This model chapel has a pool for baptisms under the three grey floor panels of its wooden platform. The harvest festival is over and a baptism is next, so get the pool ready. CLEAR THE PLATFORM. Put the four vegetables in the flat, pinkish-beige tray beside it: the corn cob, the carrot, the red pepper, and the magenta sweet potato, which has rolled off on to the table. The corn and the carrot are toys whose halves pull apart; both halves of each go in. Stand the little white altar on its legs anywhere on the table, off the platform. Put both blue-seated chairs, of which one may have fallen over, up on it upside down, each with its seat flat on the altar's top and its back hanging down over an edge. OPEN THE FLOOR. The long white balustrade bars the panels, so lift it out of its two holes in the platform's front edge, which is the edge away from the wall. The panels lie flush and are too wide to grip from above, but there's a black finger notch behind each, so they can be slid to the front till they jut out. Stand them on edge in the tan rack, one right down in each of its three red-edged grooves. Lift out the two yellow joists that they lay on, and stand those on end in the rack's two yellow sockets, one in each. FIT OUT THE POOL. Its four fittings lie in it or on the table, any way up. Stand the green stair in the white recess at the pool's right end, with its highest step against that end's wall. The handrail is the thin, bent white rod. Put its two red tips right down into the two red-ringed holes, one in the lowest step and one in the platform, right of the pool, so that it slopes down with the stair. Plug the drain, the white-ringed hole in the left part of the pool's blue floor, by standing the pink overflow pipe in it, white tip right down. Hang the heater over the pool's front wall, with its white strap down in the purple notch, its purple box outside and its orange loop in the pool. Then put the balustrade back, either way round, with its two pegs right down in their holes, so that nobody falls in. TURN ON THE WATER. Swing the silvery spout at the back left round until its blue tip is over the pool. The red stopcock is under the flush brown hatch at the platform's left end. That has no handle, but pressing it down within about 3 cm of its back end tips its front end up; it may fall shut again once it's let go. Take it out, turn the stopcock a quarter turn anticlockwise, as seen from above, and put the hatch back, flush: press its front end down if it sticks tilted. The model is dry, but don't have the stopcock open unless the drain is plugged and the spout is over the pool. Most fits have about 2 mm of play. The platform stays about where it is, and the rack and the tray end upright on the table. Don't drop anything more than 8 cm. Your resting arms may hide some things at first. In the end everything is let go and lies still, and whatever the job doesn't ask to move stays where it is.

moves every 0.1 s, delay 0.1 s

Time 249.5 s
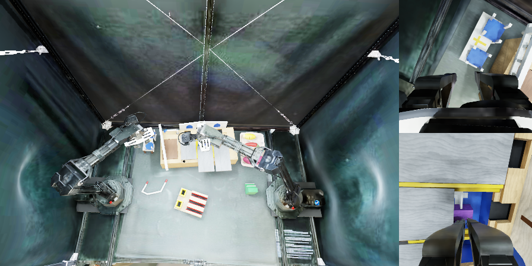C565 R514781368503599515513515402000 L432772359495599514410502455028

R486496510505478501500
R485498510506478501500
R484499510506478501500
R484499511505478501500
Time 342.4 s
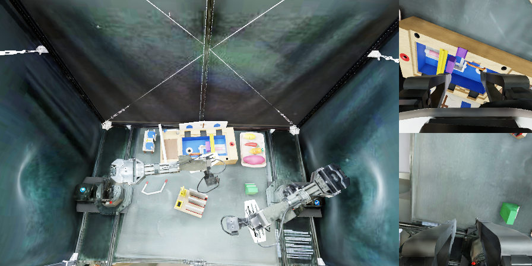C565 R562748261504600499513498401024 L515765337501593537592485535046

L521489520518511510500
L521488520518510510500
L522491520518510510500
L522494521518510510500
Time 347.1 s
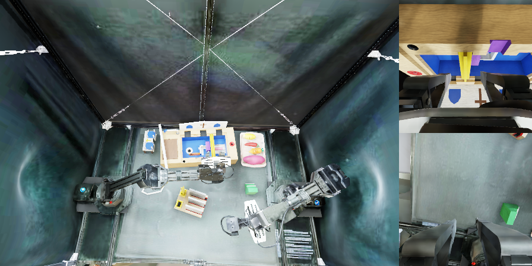C565 R562748261504600499513498401024 L530782353493572569600501509046

L499513505
L499514504
L500514504
L500516503
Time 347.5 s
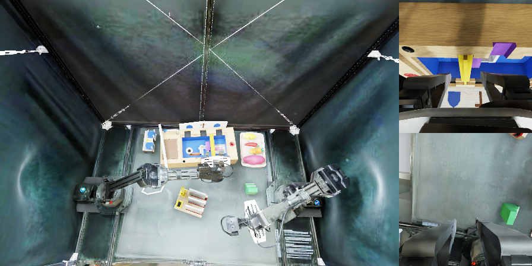C565 R562748261504600499513498401024 L530785355494572569600500509046

L499518503
L498519503499499503500
L498520504499499503500
L499518502
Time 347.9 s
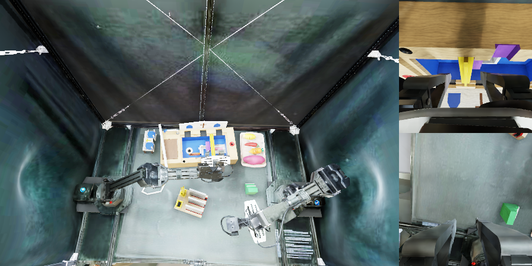C565 R562748261504600499513498401024 L530786356494572569600500509046

L500515501
L500513500
L501512499
L500512499
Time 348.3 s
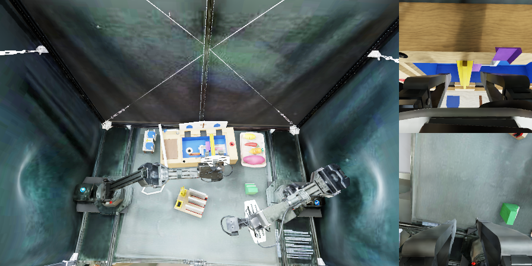C565 R562748261504600499513498401024 L529788357493572569600500510046

L501511499
L500511499
L500511499
L500511499
L500511499
L500511499
L500509500
L501506500
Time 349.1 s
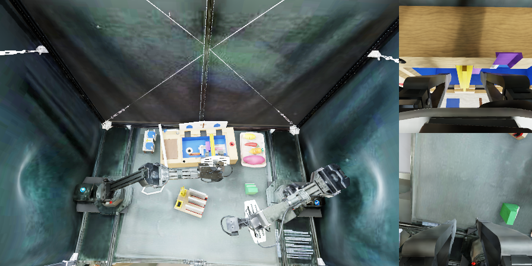C565 R562748261504600499513498401024 L529790357492572569600501510046

L501502500
hold
hold
hold
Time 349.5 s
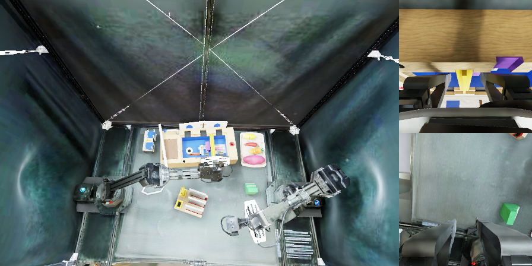C565 R562748261504600499513498401024 L529791357492572569600502510046

hold
hold
hold
hold
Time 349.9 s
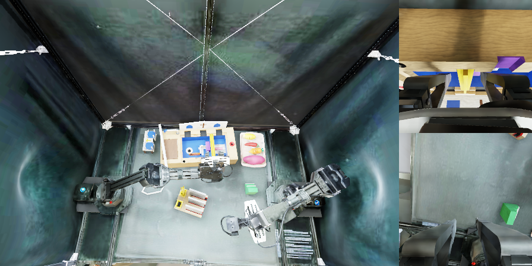C565 R562748261504600499513498401024 L529791357492572569600501510046

L499500500500500500460
L499501500500500500460
L500500500500500500468
L499500500500500500480
